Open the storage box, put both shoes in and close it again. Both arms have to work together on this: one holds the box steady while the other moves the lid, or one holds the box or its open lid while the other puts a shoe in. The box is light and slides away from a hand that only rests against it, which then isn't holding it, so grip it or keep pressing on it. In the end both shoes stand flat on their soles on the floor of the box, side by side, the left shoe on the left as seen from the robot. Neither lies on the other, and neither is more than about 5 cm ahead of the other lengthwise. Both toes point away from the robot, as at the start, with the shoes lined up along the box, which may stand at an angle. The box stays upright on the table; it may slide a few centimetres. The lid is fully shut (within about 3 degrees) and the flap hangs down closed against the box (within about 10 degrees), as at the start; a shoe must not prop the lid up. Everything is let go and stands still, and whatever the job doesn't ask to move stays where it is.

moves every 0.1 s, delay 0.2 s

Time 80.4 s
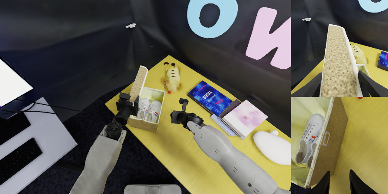C559 R540696337476578558596528501028e609641213 L483657347532518593595495468051e434648192 E500558

R531501482 L522510493503501513490
R538503483498500498500e523490481 L518511495502500511490
R539503484498500498500e522489481 L517511495503500511490
R535504481498499499500 L519513495503501511490
R521503485 L512510497501500507490
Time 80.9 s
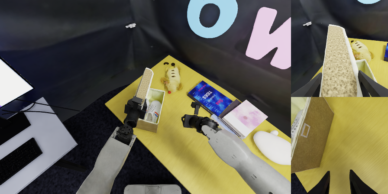C559 R556696330477579556596527501028e620636206 L492660344528519594594515469051e435648192 E500558

R525504485498500499500 L510512497501500508490
R529501486498500499500 L513514496502500510490e498502505
R534500484 L517518494502500512490
R528503487 L510512497501500507490
R527504486498499499500 L511514497501500508490
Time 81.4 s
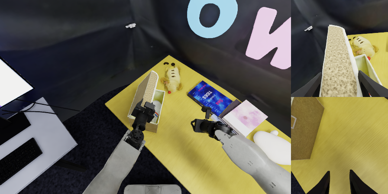C559 R566696324476581554596528501028e628631200 L499664342525519595590532470051e435649194 E500558

R528502485498499500500 L514519496503500512490
R528502484 L515522495502500513490
R529502487498500498500 L514524496502500513490
R523502489 L515526497503499515490
R512502493 L516532496503499517490
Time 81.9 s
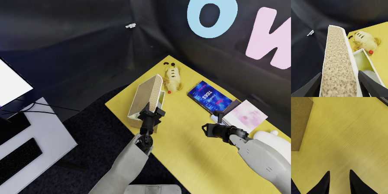C559 R582696316477583551597526502028e639622194 L507671340522518596581552472051e437649197 E500558

R504502496 L515534497504499518490
L512535498504499518490
L510536498504499518490
L507537499504498518490
L505538500504498519490
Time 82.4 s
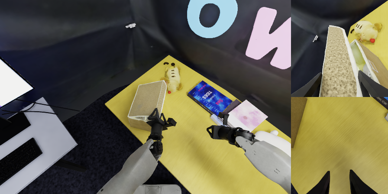C559 R587696314478584550597525501028e642618193 L516684337517516597562575477051e441650201 E500558

L502538500504498518490
L500538501504498518490
L498533501504498515490
R500502500 L496528502503498512490
L495522502502499510490e506501513
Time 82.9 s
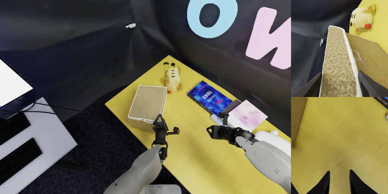C559 R587696314477584550597525501028e642618193 L521702336512511599532594486051e449651209 E500558

L495519502502499509490e505501512
L494515502502499506490
L494512503501499505490
L495507502
L496505501
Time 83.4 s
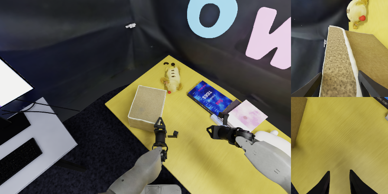C559 R587696314477584550597525501028e642618193 L521711336510509599516598490051e452651213 E500558

L495505500500499500530
L495506500500499500530
L495506500499499500526
L497503501499499500507
L498502501
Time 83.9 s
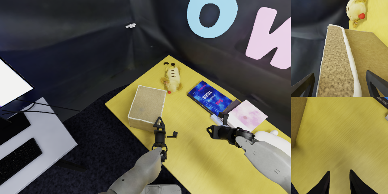C559 R587696314477584550597525501028e642618193 L520712336509508599515598491073e453651214 E500558

hold
L499502500
L505502497
L511501493
L517500488
L520499485500502499500
L516500486
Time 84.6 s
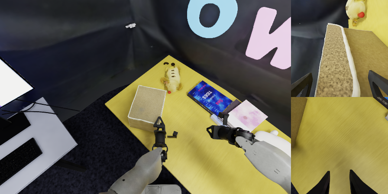C559 R587696314477584550597525501028e642618193 L521713336507509599515598490079e454651213 E500558

L510500487
L507499489500502501500
L508497489
L507499490501502500500e500502490
Re499503500 L502503493e498502496
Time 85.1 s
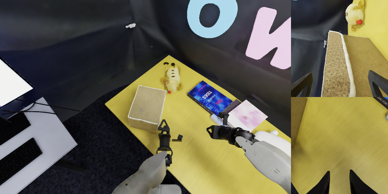C559 R587696314477584550597525501028e642618193 L527711330510509599516598490079e455651210 E500558

L502503493
R500502500 L503501494500502501500
Re500502500 L501502497e495502501
L500501497
L503501494
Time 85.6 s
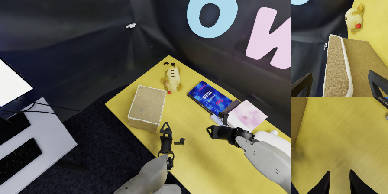C559 R587696314477583550597526501028e642618192 L529710326512508599516598490079e454651208 E500558

Re500502500 L502501496e495501501
R500502500 L502500496500501500500
L501501497
L498501500
L499502500
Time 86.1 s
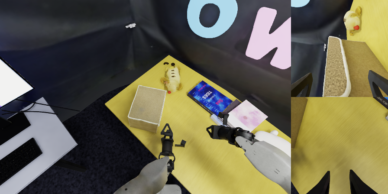C559 R587696314477583550597526501028e642618192 L531711324513509599515598489079e452651208 E500558

hold
L499502500
hold
hold
hold
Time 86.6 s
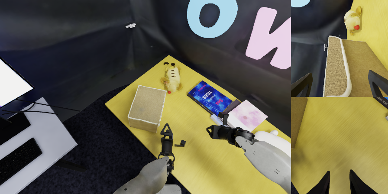C559 R587696314477583550597526501028e642618192 L530710324513509599515598489079e452651208 E500558

hold
hold
hold
hold
hold
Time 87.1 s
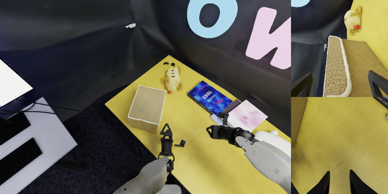C559 R587696314477583550597526501028e642618192 L530710324513509599515598489079e452651208 E500558

hold
hold
hold
hold
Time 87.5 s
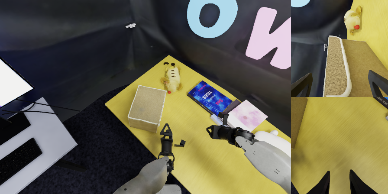C559 R587696314477583550597526501028e642618192 L530710324513509599515598489079e452651208 E500558

hold
hold
hold
R501502500
hold
hold
hold
hold
L501502500
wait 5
R500502499
R499502499
R500502500
done
